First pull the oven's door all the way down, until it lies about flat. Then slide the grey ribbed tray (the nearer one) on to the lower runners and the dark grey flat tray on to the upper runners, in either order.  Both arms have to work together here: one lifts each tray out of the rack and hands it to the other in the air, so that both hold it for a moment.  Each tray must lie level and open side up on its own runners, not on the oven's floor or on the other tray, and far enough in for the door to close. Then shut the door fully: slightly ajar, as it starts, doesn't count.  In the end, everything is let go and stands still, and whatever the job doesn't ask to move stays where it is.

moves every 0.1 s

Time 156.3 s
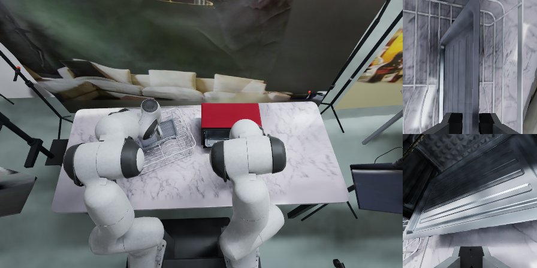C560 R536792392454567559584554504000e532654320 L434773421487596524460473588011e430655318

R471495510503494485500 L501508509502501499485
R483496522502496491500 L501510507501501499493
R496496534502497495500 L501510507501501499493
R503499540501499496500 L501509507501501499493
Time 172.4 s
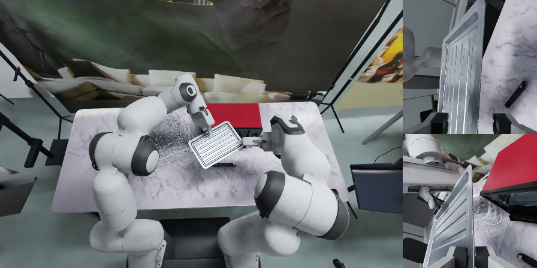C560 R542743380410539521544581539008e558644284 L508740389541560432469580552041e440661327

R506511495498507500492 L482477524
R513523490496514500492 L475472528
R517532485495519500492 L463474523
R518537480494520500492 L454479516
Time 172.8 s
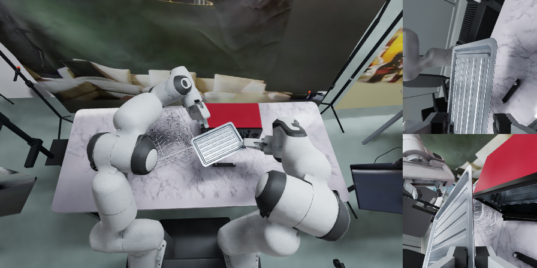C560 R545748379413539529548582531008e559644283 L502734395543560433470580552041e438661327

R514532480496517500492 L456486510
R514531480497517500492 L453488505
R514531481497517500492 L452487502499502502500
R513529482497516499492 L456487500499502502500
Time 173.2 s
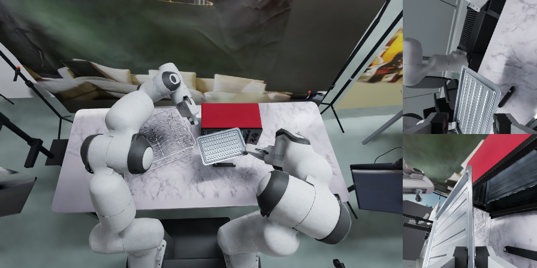C560 R550756375418539542550585517008e559644283 L490731397544559432470581551041e435660326

R515534480497517499492 L467490499500502503500
R517538479496519498492 L479494498500502503500
R516543483496518498492 L488497497500503503500
R514547486496516498492 L492499496500503502500
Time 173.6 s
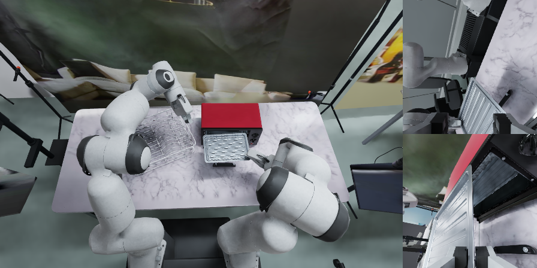C560 R555764372428540556551586504008e559645286 L485729397544560433469580551041e434659325

R509547494497509497492 L493499496499503502500
R505545499497504497492 L493499496499503503500
R502541503497500497492 L493499497499503503500
R501531504498498497492 L493499497500503503500
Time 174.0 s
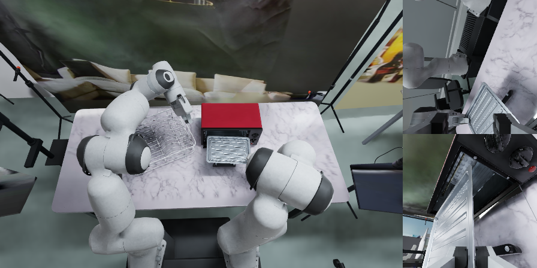C560 R557774372433541562551586499008e554646301 L485729397544559432470580551041e434659325

R499527506498497497492 L493500497500502503500
R497522506499497497492 L493499497500502503500
R496520505499497498492 L493499497500502503500
R496518504500498498492 L493499497500502503500
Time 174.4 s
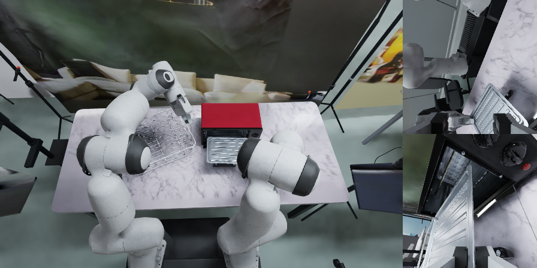C560 R557779374432542561552586498008e550650312 L485729397544559432470580551041e434659325

R496517502 L493499497500502503500
R497517501 L493499497500502503500
R497516501 L494499497500502502500
R497516501 L496499498
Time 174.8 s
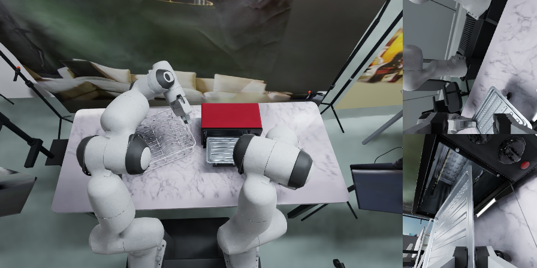C560 R557782376433542560552585498008e548652317 L484729396542560432469580552041e434659325

R498513500 L497499499
R498510498 L498500499
R499508497
R499506496
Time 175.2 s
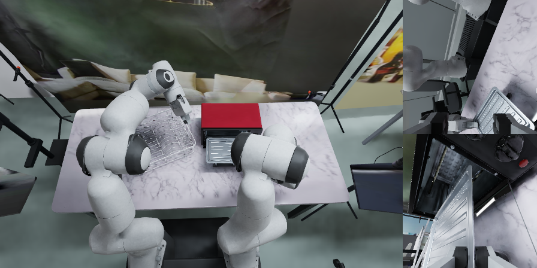C560 R557784377432543560553585498008e547653319 L484729396541561432469580552041e434659325

R498505496
R498505496
R498505496
R498505496
R497506498500498500492
R497506501500498501492
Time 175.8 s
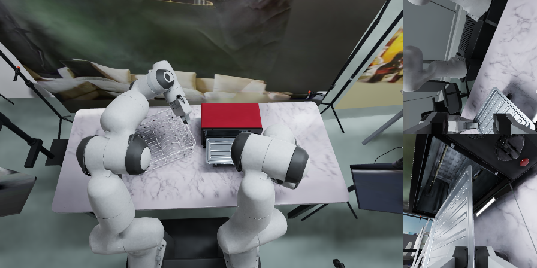C560 R556784377432543560552585499008e547653320 L483729396541560432469580552041e434659325

R498505504
R499504507
R500504507
R500503508
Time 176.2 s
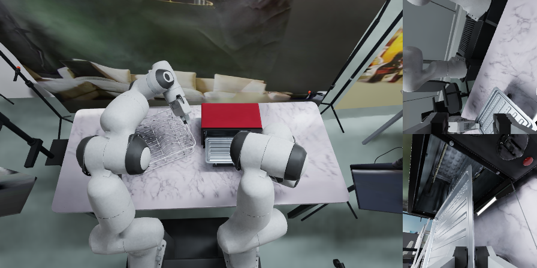C560 R556785378431542559552585500008e547654322 L483729396541560432469580552041e434659325

R501502508
R501502507
R501502506
R501502506
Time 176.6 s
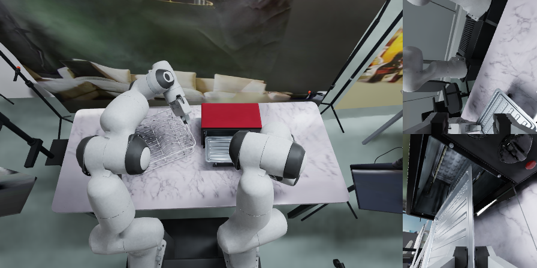C560 R556785380431542559553585501008e546655323 L483729396541560432469580552041e433659325

R501502505
R500501504
R500501503
R500501502
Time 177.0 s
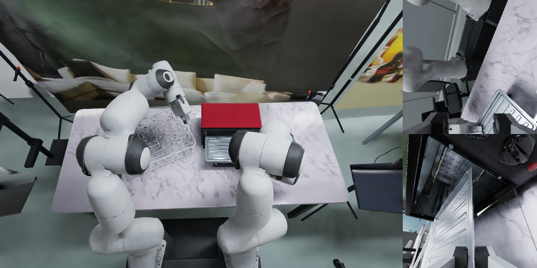C560 R556785381431542559553585501008e546655323 L483729396541560432469580552041e433659325

hold
hold
hold
hold
hold
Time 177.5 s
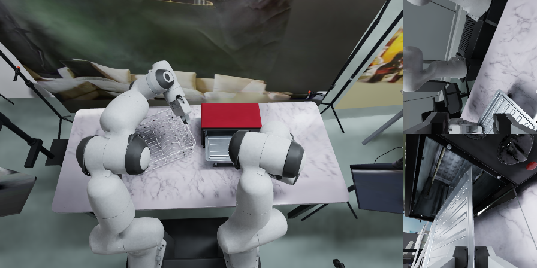C560 R556785382431542559552585500008e546656323 L483729396541560432469580552041e433659325

hold
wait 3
R500500501
R500500503
R500500504
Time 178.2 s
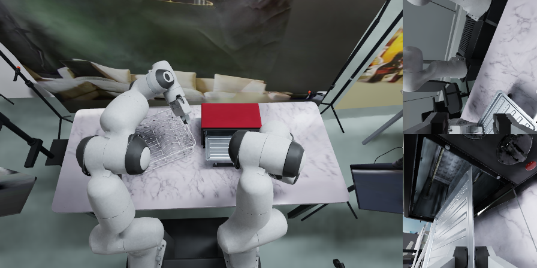C560 R556785382431542559552585499008e546656324 L483729396541560432469580552041e433659325

R501500505
R501500505
R501500505
R501500505
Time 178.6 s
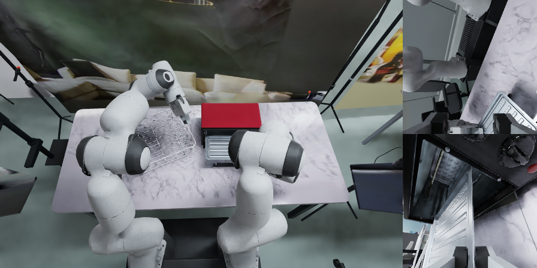C560 R556785383431542558552586499008e546656324 L483729396541560432469580552041e433659325

R500500506
R500500507
R501501508
R501501509
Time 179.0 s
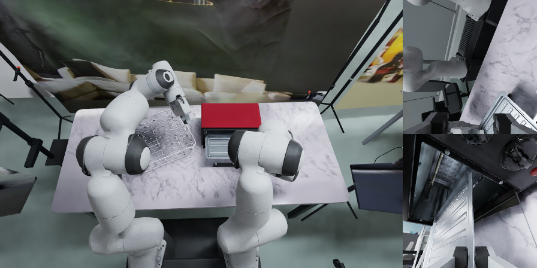C560 R556785385431542558552586500008e545656325 L483729396541560432469580552041e433659325

R501501509
R501501509
R501501509
R502500509
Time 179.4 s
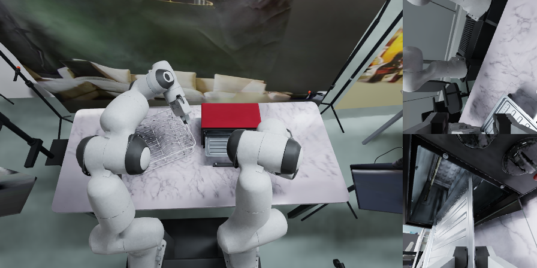C560 R555785388431542558552586499008e545657326 L483729396541560432469580552041e433659325

R502500509
R502500509
R502500510
R502500509
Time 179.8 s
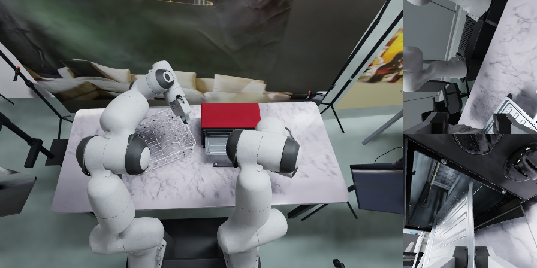C560 R556785390431542558552586499008e544658327 L483729396541560432469580552041e433659325

R502500509
R502500510
R502500509
R502500509
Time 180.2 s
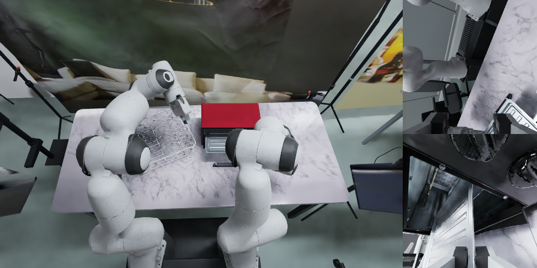C560 R556785393430542558552586499008e544659328 L483729396541560432469580552041e433659325

R502500510
R502500509
R502500510
R502500510
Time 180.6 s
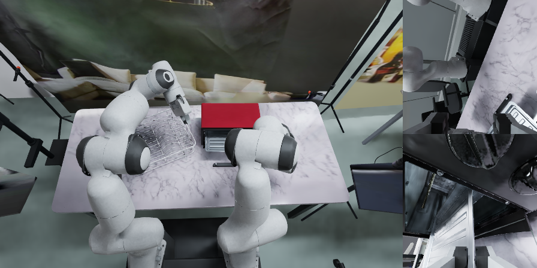C560 R555785395430542558551586500008e544659329 L483729396541560432469580552041e433659325

R502500510
R503500510
R503500510
R503500509
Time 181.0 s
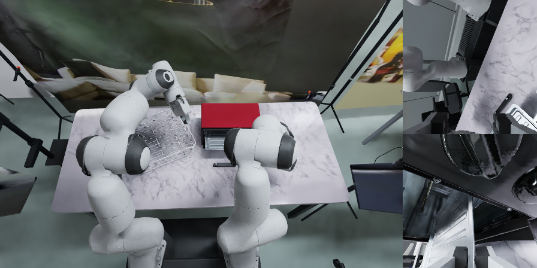C560 R555785398430542558551586500008e543660330 L483729396541560432469580552041e433659325

R503499510
R503499511
R503499510
R503499510
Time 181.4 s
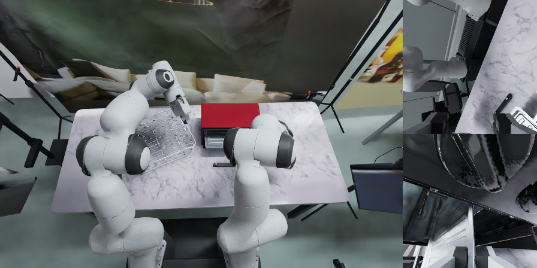C560 R555785400430542558551586500008e543661331 L483729396541560432469580552041e433659325

R503499510
R503499510
R504499511
R504499511
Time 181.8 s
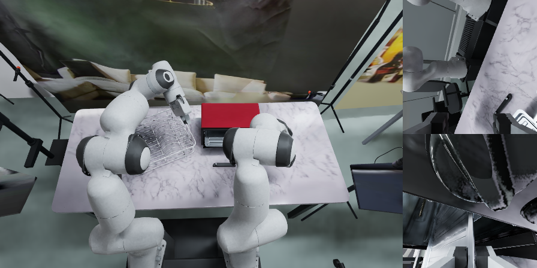C560 R555785403430542558551586500008e543662332 L483729396541560432469580552041e433659325

R504499510
R504499508
R503499505
R503499503
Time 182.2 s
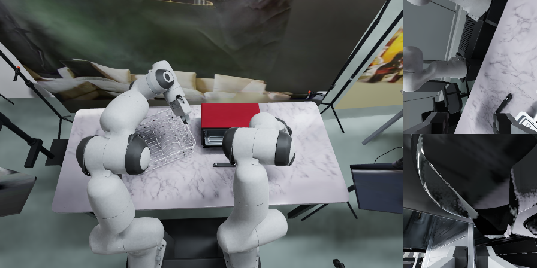C560 R555785404430542558551586500008e542663333 L483729396541560432469580552041e433659325

R503499502
R503498502
R503498502
R503498502
R503498502
R502498502
R502498501
hold
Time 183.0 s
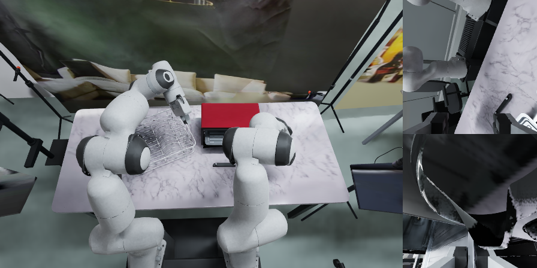C560 R556785405430542558551586500008e542663333 L483729396541560432469580552041e433659325

hold
hold
R501499500500501499528
R501499500500501499528
R500499500500500499525
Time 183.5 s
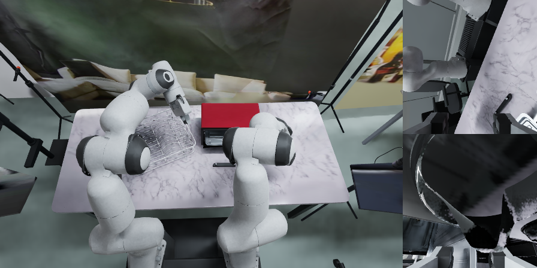C560 R556785405431542559551586499034e542663333 L483729396541560432469580552041e433659325

hold
hold
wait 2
R499498486
R498495474
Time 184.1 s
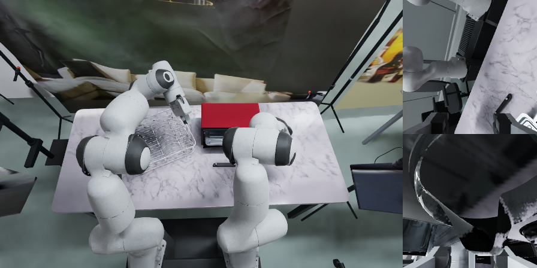C560 R556786405431543559552586499036e543662333 L483729396541560432469580552041e433659325

R497494459
R496492447
R495489451
R486488460503498493500
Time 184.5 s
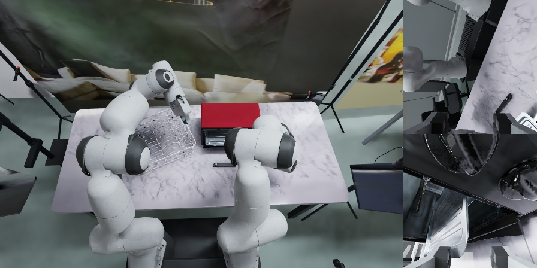C560 R557787395432544559553585497036e543660329 L483729396541560432469580552041e433659325

R476488469504496486500
R465489478504495480464
R456489485504495478464
R450490490504495478480
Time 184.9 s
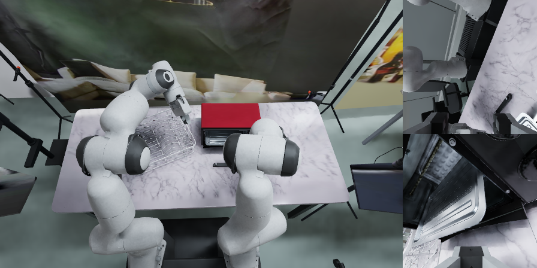C560 R550787391441556558569573500000e541654321 L483729396541560432469580552041e433659325

R450492492504495477500
R453494493504495477500
R456495494504495477500
R463496500503495481500
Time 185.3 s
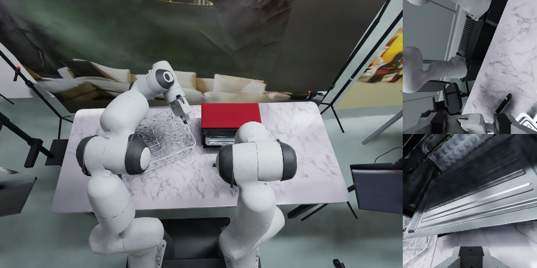C560 R537786391453567558584554505000e537651314 L483729396541560432469580552041e433659325

R470496507503495485500
R482496520503497491500
R492496530503498494500
R499499536502499496500
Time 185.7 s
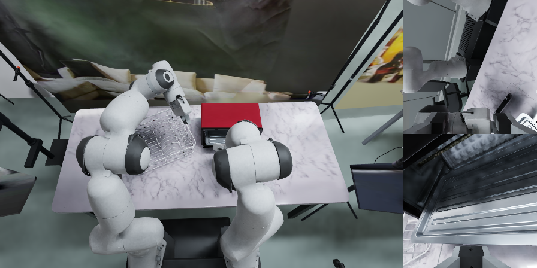C560 R530784396457569559588547509000e533651313 L483729396541560432469580552041e433659325

R503504539501499497500
R503508540
R503511541498499498500
R503512529497498498500
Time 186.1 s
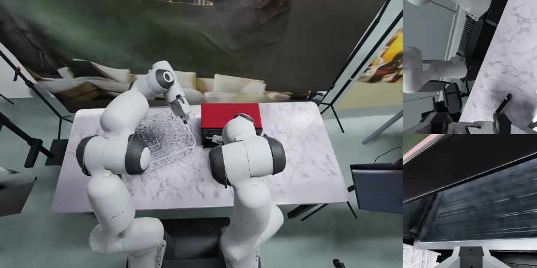C560 R530782407458567561588547509000e531653317 L483729396541560432469580552041e433659325

R503512518497498498500
R503512507497498498500
R503511501497498498500
R503511498497497498500
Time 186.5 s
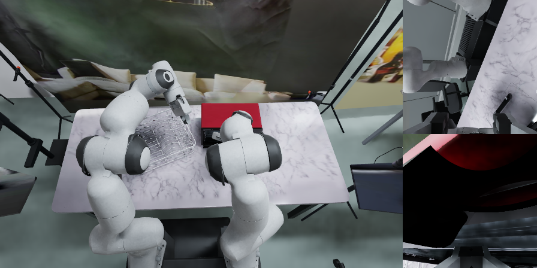C560 R530782411459567561588546509000e529655319 L483729396541560432469580552041e433659325

R503511498497497498500
R504511483497498498500
R506511468497498498500
R508511455497498498500
R511511444499495497500
R513505443502493496500
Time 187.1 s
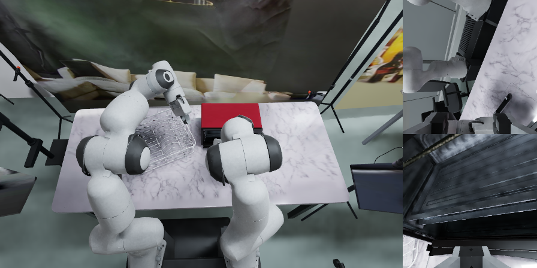C560 R532788401460572557590543508000e530654319 L483729396541560432469580552041e433659325

R511497452505494497500
R514496455508490494500
R516499456510487491500
R513499466509489493500
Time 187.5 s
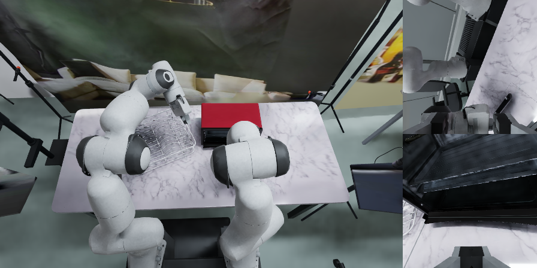C560 R538790389462574556592535518000e533652316 L483729396541560432469580552041e433659325

R515502465509487492500
R516504464509485491500
R512502471508488493500
R513504467508487492500
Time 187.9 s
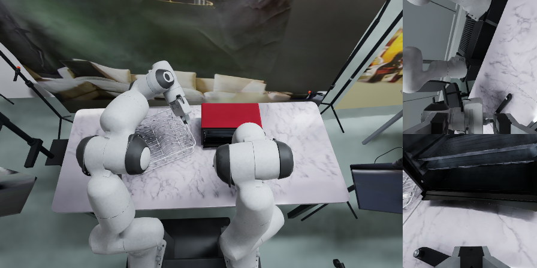C560 R543793381463575555592524530000e535651315 L483729396541560432469580552041e433659325

R515505463509485491500
R511503470508487493500
R513505466508486492500
R514506465508485491500
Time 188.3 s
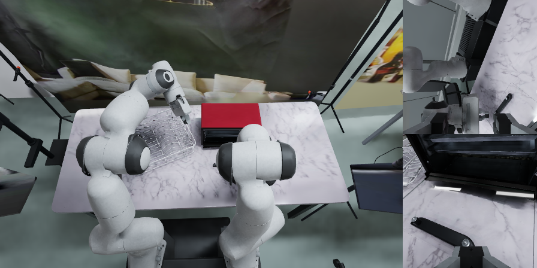C560 R548796373464575555590512541000e537651315 L483729396541560432469580552041e433659325

R511505470507486492500
R510510473507487494500
R508513478506488495500
R507515482505489495500
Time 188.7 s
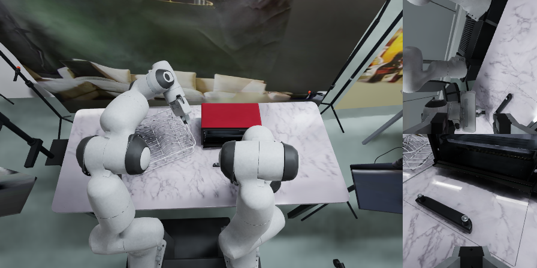C560 R552798367465574557586503550000e539652316 L483729396541560432469580552041e433659325

R505519487503492497500
R503521492501494498500
R501520496501495499500
R501519499501496499500
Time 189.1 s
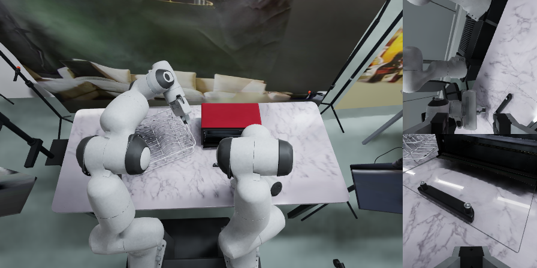C560 R553802365463574556584501554000e537654320 L483729396541560432469580552041e433659325

R502518501501497499500
R501517503
R501517503
R501515503
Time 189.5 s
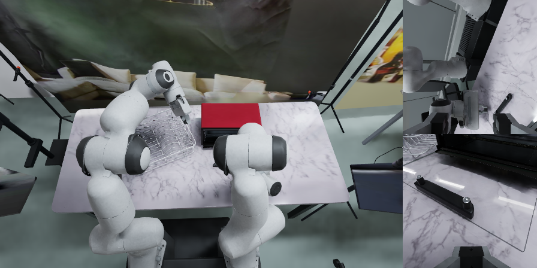C560 R553805366463575555584501554000e535657325 L483729396541560432469580552041e433659325

R501512502
R502509501
R501507500
R501506500
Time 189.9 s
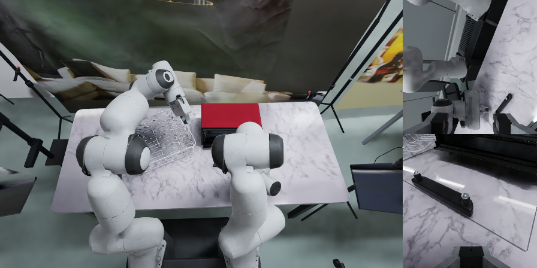C560 R553807366463575555584501555000e534658327 L483729396541560432469580552041e433659325

R500505500
R500505500
R500505500
R500505500
R500505500
R501505499
R501505499
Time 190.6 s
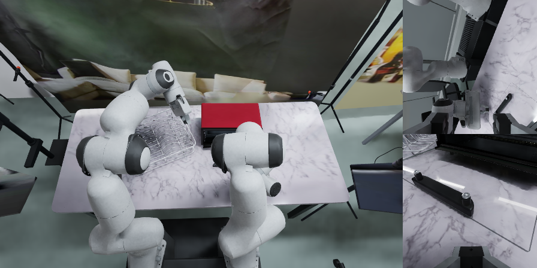C560 R553807366463574556583500555000e534659327 L483729396541560432469580552041e433659325

R501503500
hold
hold
hold
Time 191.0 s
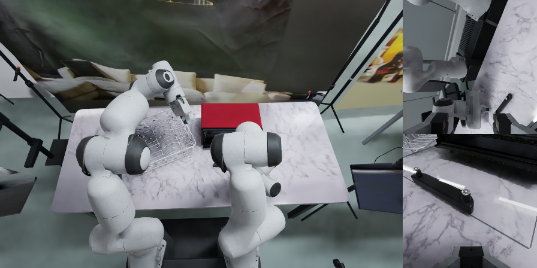C560 R553808366463574556583500556000e533660328 L483729396541560432469580552041e433659325

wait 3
R500500504
R500501508
R501501511
R501501513
R501502511
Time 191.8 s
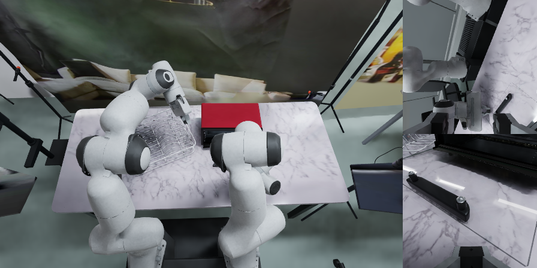C560 R553808369462573557582499557000e533660329 L483729396541560432469580552041e433659325

R501502508
R501501504
R501499504
R501495503
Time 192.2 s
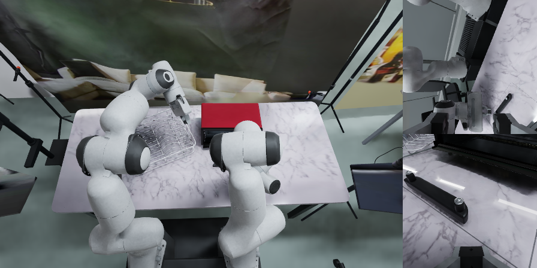C560 R553808370462574556582498557000e533661329 L483729396541560432469580552041e433659325

R501490503
R501482502497506503500
R501473500496510505500
R501464502496512507500
R499456504497512508500
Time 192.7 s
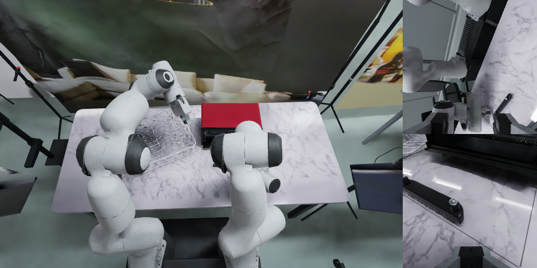C560 R554806370465575556586503551000e534659326 L483729396541560432469580552041e433659325

R498449508498512508500
R499445511499512509500
R499442515499513509500
R500440519500514510500
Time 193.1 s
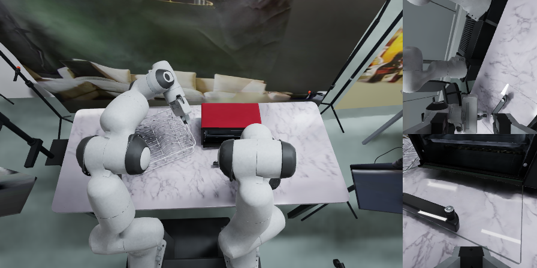C560 R553797371468576556591510540000e539652316 L483729396541560432469580552041e433659325

R501439526500515510500
R502439531500515510500
R503440539499516511500
R504442546498517511500
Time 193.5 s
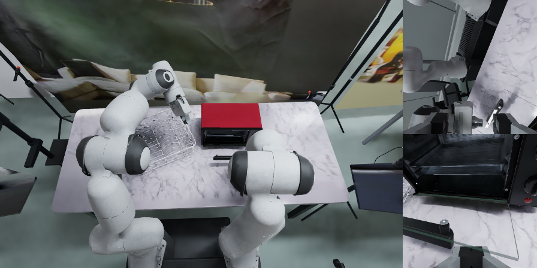C560 R553784379470575559595519525000e544647305 L483729396541560432469580552041e433659325

R504450549497518511500
R502458549496518510500
R501470537496513507500
R501478533496512506500
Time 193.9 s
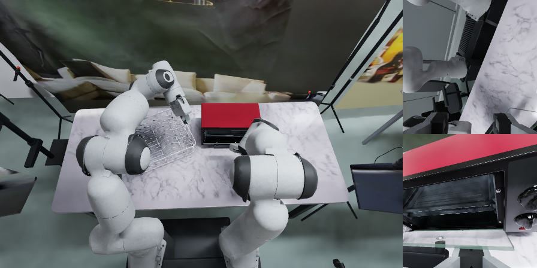C560 R554773393472573563595529508000e545646302 L483729396541560432469580552041e433659325

R502485530496511506500
R503491526495509504500
R504495524495506502500
R504498522496503500500
